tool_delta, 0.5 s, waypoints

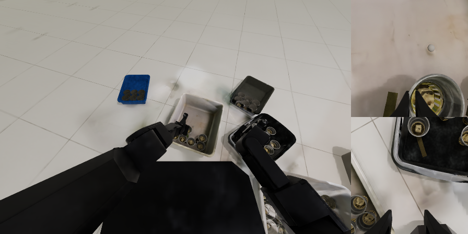R 344 551 188, 27 93 24, 66 0 -75, 33. L 70 749 341, 39 82 42, 86 -15 -50, 6. Base. Camera 819, 0 87 50, 100 0 0

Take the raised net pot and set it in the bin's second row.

R521530518488505535501 L491496507503496500518
